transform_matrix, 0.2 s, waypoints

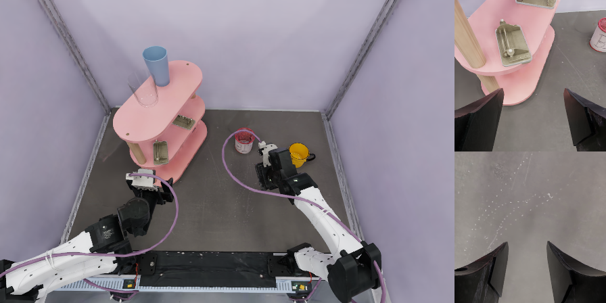R 283 -200 143, 58 21 -79, 35 -93 1, 45. L 230 176 247, 98 -11 -15, -10 -99 2, 70. Camera -108 -36 973, 53 -1 -85, 1 -100 2
right matrix: 0.733 0.354 0.581 0.283 0.287 -0.935 0.208 -0.200 0.617 0.014 -0.787 0.143; gripper: 0.045
left matrix: 0.154 -0.104 0.983 0.230 0.003 -0.994 -0.105 0.176 0.988 0.019 -0.153 0.247; gripper: 0.070

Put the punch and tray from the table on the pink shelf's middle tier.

right matrix: 0.733 0.354 0.581 0.283 0.286 -0.935 0.209 -0.200 0.617 0.013 -0.787 0.143; gripper: 0.046
left matrix: 0.164 -0.111 0.980 0.227 -0.025 -0.994 -0.108 0.176 0.986 -0.007 -0.165 0.241; gripper: 0.071
